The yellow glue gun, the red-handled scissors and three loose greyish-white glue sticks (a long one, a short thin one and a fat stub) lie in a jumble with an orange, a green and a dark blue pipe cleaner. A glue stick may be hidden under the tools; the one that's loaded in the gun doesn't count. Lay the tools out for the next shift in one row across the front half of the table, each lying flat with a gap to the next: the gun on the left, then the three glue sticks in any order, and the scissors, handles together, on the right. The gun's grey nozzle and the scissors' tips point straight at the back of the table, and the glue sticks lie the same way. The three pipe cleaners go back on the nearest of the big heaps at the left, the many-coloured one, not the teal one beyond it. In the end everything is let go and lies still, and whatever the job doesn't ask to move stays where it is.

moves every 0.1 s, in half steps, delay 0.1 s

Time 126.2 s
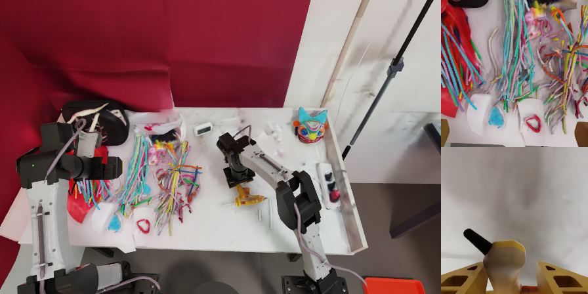C556 R512737363503600500594497534035 L409674349503587549600497498094

R490496459499442484500
R490496461499442484500
R492494460497442483500
R492494462497442485500
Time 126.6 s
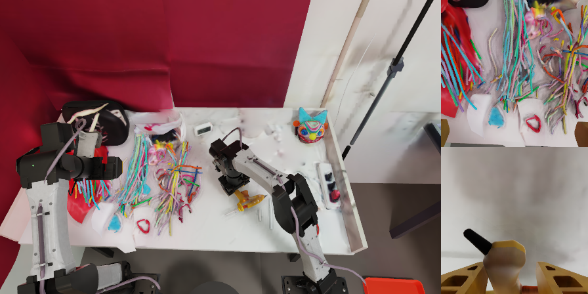C556 R509737357508600500581493558035 L409674349503587549600497498094

R492494462497442485500
R490496461497442485500
R492496462495442485500
R492496462495444485500
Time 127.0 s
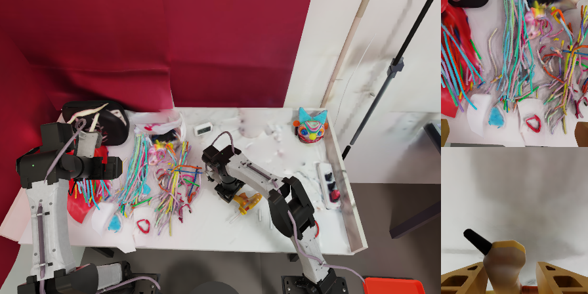C556 R506737352513599499562493578035 L409674349503587549600497498094

R491496463495444485500
R489496465495442487500
R486498467493442486500
R486500467493442486500
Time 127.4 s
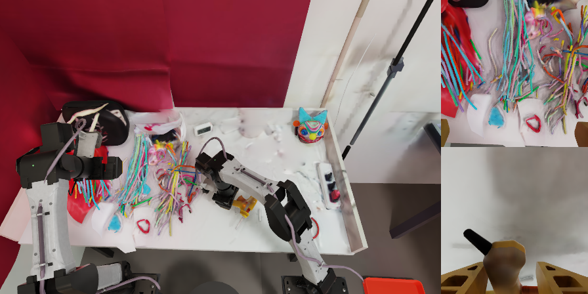C556 R504736345518598498538495592035 L409674349503587549600497498094

R484504470493442486500
R484514470492442488500
R486522470491444486500
R493538474491450486500
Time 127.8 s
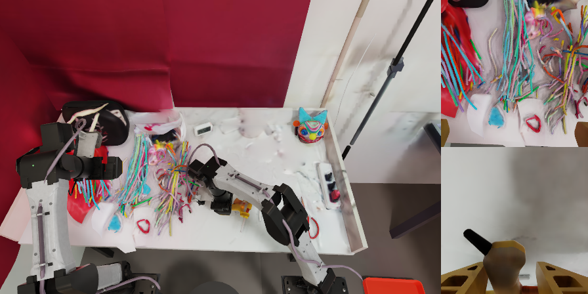C556 R500735340521598499512499599035 L409674349503587549600497498094

R500550480491460486500
R508558481491468484500
R510562482493474482500
R510554484495480485500
